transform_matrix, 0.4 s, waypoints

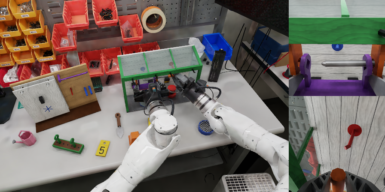R 667 -151 177, 75 60 28, 32 4 -95, 17. L 646 -33 157, 98 12 -13, 12 -99 0, 77. Camera -8 10 774, 69 -3 -73, -8 -100 -3
right matrix: 0.582 0.317 0.749 0.667 -0.798 0.044 0.601 -0.151 0.158 -0.947 0.279 0.177; gripper: 0.017
left matrix: 0.133 0.123 0.983 0.646 0.018 -0.992 0.122 -0.033 0.991 0.001 -0.134 0.157; gripper: 0.077

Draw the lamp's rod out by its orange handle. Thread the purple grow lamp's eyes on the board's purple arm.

right matrix: 0.575 0.320 0.753 0.671 -0.803 0.042 0.595 -0.186 0.159 -0.946 0.281 0.177; gripper: 0.000
left matrix: 0.134 0.123 0.983 0.646 0.019 -0.992 0.122 -0.033 0.991 0.002 -0.135 0.157; gripper: 0.036
